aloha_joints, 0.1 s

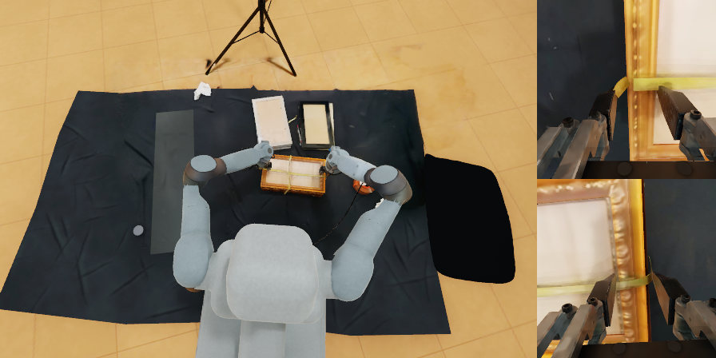R joints 24 58 -112 66 147 -31 20, 531 -304 129, 7 0 -100, -7 -100 -1, 38. L joints -9 -76 84 -58 -147 33 -46, 538 53 120, 6 -1 -100, -5 -100 0, 38. Camera 50 15 1450, 31 0 -95, 6 -100 2
[-0.164, -1.330, 1.463, -1.010, -2.571, 0.570, -0.798, 0.38, 0.422, 1.009, -1.949, 1.151, 2.563, -0.538, 0.341, 0.38]

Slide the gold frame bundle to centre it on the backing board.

[-0.172, -1.324, 1.459, -1.025, -2.586, 0.574, -0.811, 0.52, 0.423, 1.005, -1.951, 1.168, 2.566, -0.546, 0.346, 0.53]
